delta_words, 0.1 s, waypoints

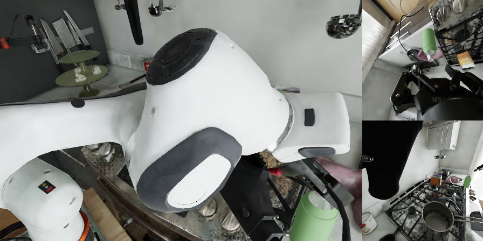R 197 328 277, 61 76 23, -35 0 94, 84. Camera 589, -5 56 82, 100 10 0

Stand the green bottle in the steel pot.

R right 25 down 35 away 15 tipaway 0 close 25
